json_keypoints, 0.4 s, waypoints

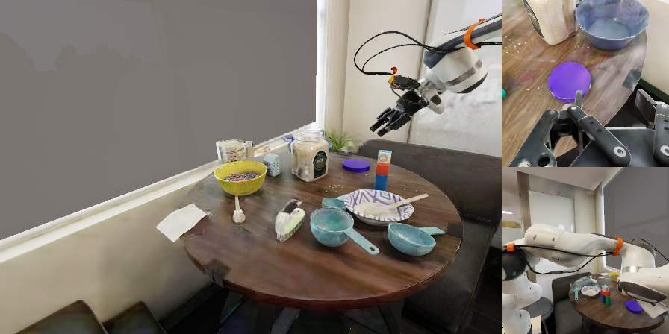R 618 -336 112, 57 48 -67, 64 -77 -1, 70. Camera 302 599 374, 68 -63 -38, -70 -70 -9
{"arm": {"points": [550.4, -394.1, 191.6, 589.4, -301.3, 112.2, 647.5, -370.6, 111.3]}}

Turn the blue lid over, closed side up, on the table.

{"done": true}
